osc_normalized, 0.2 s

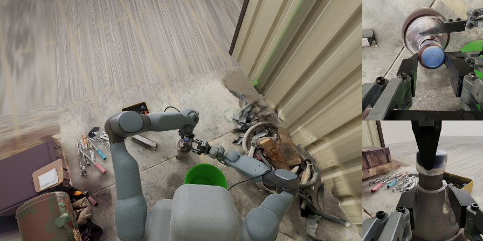R 474 53 284, 31 95 -10, 95 -31 0, 36. L 472 53 328, -1 1 -100, -42 -91 0, 32. Camera 20 58 1591, 42 2 -91, 8 -100 1

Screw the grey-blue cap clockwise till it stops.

[0.000, 0.000, 0.000, 0.000, 0.000, 0.000, 1.00, -0.002, 0.001, -0.034, 0.000, 0.000, 0.000, 1.00]
